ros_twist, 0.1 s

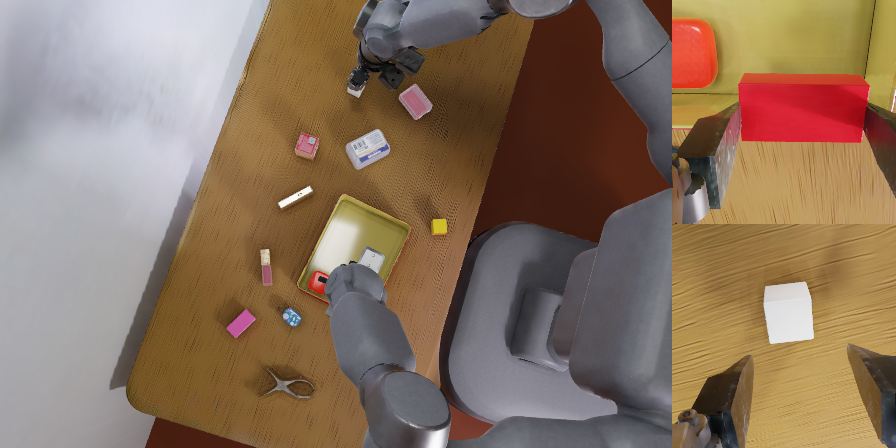R 572 -372 84, 19 -3 -98, 18 98 0, 50. L 433 114 80, 1 1 -100, -99 14 -1, 59. Camera 445 180 1448, 5 -16 -99, -95 -31 0

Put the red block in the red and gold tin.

right_twist: {linear: {x: 0.000, y: 0.000, z: 0.000}, angular: {x: 0.00, y: 0.00, z: 0.00}}
right_gripper: {position: 0.050}
left_twist: {linear: {x: -0.001, y: -0.005, z: -0.062}, angular: {x: 0.00, y: 0.00, z: 0.00}}
left_gripper: {position: 0.049}
